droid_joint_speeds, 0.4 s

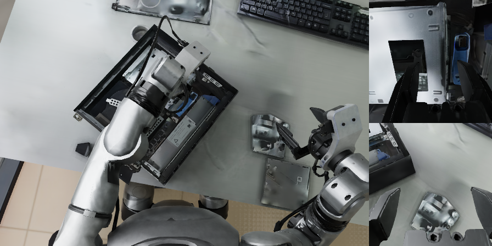R joints -2 -43 -42 -36 -7 79 83, 246 -277 193, 75 31 -58, 38 -93 0, 84. L joints -93 0 -67 73 -61 77 -21, 345 -23 84, 13 -18 -98, -63 -78 6, 46. Camera 144 4 709, 18 -6 -98, -1 -100 6

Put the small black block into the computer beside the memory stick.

[0.00, 0.00, 0.00, 0.00, 0.00, 0.00, 0.00, 0.00, -0.02, 0.02, 0.02, -0.04, -0.02, 0.04, 0.03, 0.45]
